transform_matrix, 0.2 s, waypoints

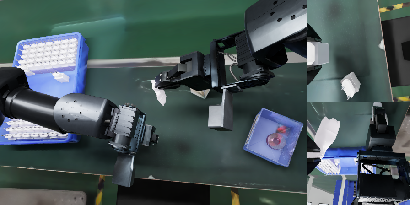R 341 -119 273, 0 87 -50, 1 50 87, 9. L 222 -48 99, 0 0 -100, 16 99 0, 36. Camera 160 -194 715, 28 20 -94, 5 -98 -19
right matrix: -1.000 0.006 0.002 0.341 0.004 0.499 0.867 -0.119 0.004 0.867 -0.499 0.273; gripper: 0.009
left matrix: -0.988 0.155 0.005 0.222 0.155 0.988 -0.003 -0.048 -0.005 -0.002 -1.000 0.099; gripper: 0.036

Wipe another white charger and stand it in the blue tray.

right matrix: -1.000 0.006 0.003 0.341 0.005 0.498 0.867 -0.118 0.004 0.867 -0.498 0.274; gripper: 0.000
left matrix: -0.960 0.275 0.052 0.235 0.272 0.960 -0.065 -0.041 -0.068 -0.048 -0.997 0.121; gripper: 0.000
